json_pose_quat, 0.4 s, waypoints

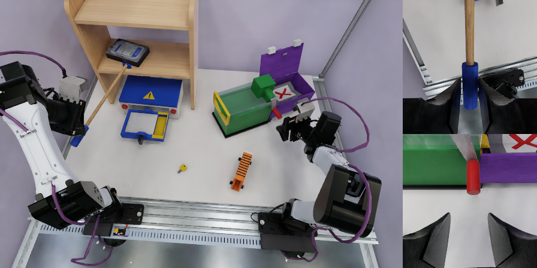R 352 -306 124, 82 41 -40, 45 -89 1, 51. L 176 375 289, 47 -14 -87, -26 -96 2, 21. Camera -180 0 888, 52 2 -85, 6 -100 2
{"right": {"position": [0.352, -0.306, 0.124], "rotation": [0.122, -0.813, -0.195, -0.535], "gripper": 0.051}, "left": {"position": [0.176, 0.375, 0.289], "rotation": [0.042, 0.959, -0.127, 0.249], "gripper": 0.021}}

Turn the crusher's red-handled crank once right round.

{"right": {"gripper": 0.050}, "left": {"position": [0.161, 0.420, 0.135], "rotation": [-0.001, 0.962, 0.009, 0.274], "gripper": 0.000}}
